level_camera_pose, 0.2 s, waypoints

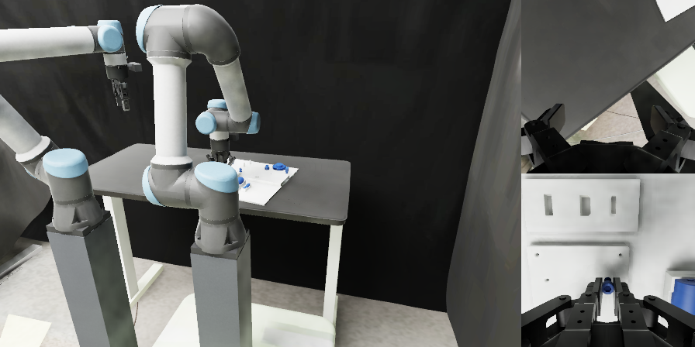R -166 542 1309, 0 100 1, 91 0 -42, 11. L -531 258 1304, -1 100 3, 56 3 -83, 85. Camera 585, 0 38 92, 100 1 0
R458636577500600501591500458011 L367565576499600503556503417085

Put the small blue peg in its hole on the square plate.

R458635577500600500591500458025
